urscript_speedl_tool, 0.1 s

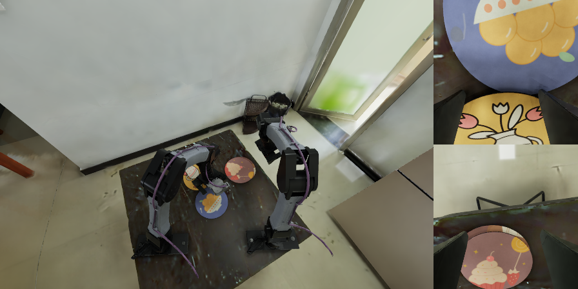R 257 719 492, 41 90 14, 34 -1 -94, 85. L -40 808 366, 20 92 -33, -78 -6 -62, 85. Camera 827, 0 79 62, 100 -1 0

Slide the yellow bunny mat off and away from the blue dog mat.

speedl(in_tool([0.000, 0.000, 0.000, 0.00, 0.00, 0.00]), a=5) # right
rq_move(3) # right
speedl(in_tool([-0.046, -0.030, -0.008, 0.17, -0.03, -0.06]), a=5) # left
rq_move(4) # left
